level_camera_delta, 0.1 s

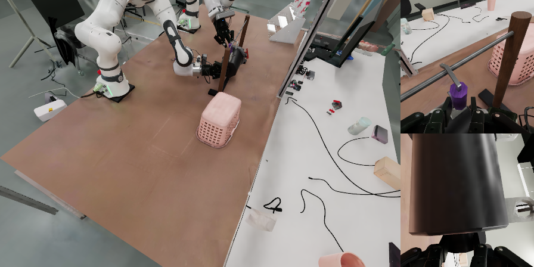R 219 743 1050, 100 -2 -3, -3 -99 -10, 37. L 212 602 1096, 41 60 -69, -88 5 -48, 30. Camera 871, 5 81 58, 100 -6 0

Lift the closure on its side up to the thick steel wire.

R500499499500500500463 L499500500501500500502
